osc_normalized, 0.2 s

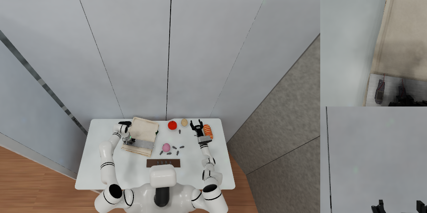R 575 -267 182, 98 20 3, 20 -98 -9, 62. L 447 254 59, 11 -4 -99, -1 -100 4, 13. Camera -83 1 1403, 55 1 -84, 0 -100 -1

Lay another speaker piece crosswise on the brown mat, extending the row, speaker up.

[0.000, 0.000, 0.000, 0.000, 0.000, 0.000, -1.00, -0.009, -0.013, 0.086, -0.003, -0.002, -0.003, 1.00]
